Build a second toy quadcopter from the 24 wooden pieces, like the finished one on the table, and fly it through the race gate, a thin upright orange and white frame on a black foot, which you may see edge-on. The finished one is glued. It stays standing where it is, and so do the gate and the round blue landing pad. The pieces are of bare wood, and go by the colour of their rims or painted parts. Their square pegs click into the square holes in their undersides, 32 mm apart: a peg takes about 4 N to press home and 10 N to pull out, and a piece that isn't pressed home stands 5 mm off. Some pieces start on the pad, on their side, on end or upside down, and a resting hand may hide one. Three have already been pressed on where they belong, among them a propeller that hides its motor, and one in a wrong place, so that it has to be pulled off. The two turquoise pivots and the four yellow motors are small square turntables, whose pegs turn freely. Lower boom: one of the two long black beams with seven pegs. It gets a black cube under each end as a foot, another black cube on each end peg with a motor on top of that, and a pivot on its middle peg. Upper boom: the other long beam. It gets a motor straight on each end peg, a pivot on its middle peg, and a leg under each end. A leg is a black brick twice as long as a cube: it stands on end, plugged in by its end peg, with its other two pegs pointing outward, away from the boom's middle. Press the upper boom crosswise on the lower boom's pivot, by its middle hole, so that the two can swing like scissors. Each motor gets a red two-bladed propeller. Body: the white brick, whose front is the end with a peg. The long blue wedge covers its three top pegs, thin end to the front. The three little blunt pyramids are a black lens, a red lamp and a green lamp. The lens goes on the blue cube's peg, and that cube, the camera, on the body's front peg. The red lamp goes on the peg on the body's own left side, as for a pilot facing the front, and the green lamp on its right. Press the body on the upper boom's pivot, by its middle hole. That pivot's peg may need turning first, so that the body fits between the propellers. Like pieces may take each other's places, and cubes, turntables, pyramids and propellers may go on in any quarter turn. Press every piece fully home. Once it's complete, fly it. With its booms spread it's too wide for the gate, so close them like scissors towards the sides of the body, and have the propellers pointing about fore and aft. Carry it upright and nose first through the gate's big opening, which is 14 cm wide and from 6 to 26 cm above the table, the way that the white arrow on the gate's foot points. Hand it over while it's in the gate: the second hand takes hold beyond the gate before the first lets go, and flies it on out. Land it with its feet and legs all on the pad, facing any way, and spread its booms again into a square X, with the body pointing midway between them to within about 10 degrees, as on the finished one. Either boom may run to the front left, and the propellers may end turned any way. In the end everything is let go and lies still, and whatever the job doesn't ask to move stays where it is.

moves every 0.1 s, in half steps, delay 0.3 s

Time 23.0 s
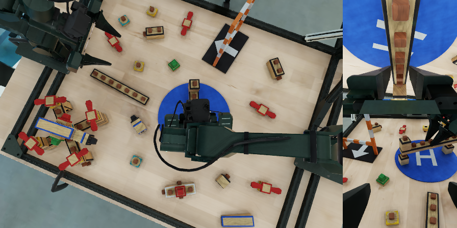C582 R461645317584549475472500404080 L515675276497587550400498497031

L504506505
L501506502
L500506500
L500508500
L500506500
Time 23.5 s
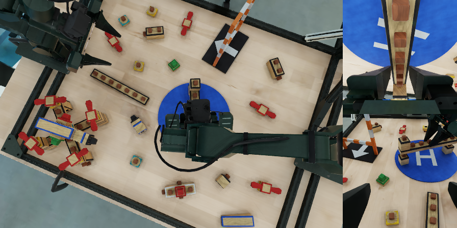C582 R461645317584549475472500404080 L516675277498585552400499497031

L500504500
L503504501
L504504505
L504504498
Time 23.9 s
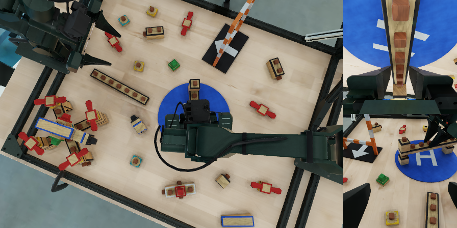C582 R461645317584549475472500404080 L516676277497585552400499497031

L502502495
L498502496
L494500500
L497500503
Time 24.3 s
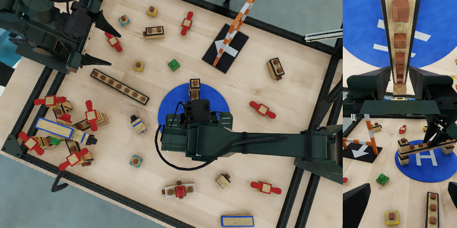C582 R461645317584549475472500404080 L516677277498585552400499496031

L503500503
L503502503498500501490
L501504502
L501504502
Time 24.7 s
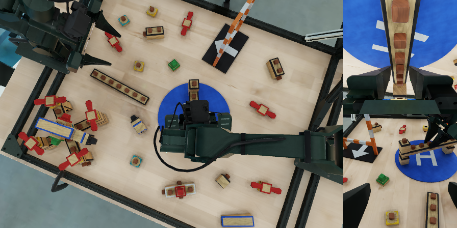C582 R461645317584549475472500404080 L515677277498585552400499496031

L499502503498498501490
L501502502
L504500498498502501490
L505502496
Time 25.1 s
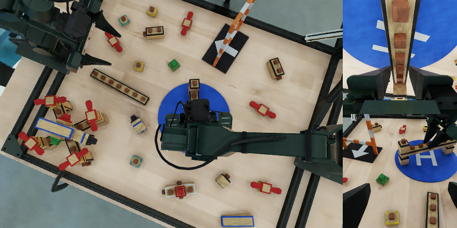C582 R461645317584549475472500404080 L516677277497586551400499496031

L500500494
L497500497500498500490
L496500502
L499502503
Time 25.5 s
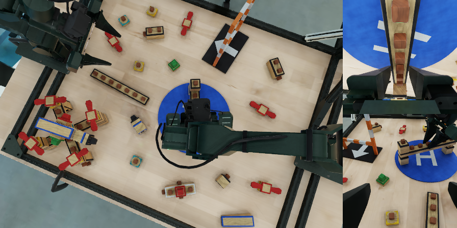C582 R461645317584549475472500404080 L516678277497586551400499497031

hold
L502504499
hold
hold
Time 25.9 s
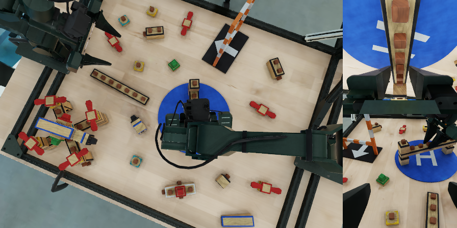C582 R461645317584549475472500404080 L516677277497586551400499496031

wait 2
L500504500
L499508498504500500490
L501510497
L501512497501500497490
